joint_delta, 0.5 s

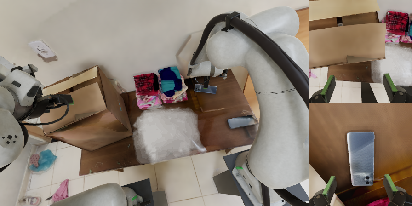R joints 8 48 -10 -114 21 160 103, 573 -344 72, 0 0 -100, -86 51 0, 91. L joints 5 -63 6 -161 1 127 10, 351 354 576, 48 -1 -88, 0 -100 1, 90. Camera -8 2 1003, 51 4 -86, -24 -95 -18

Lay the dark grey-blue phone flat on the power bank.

R497498503493496503499499
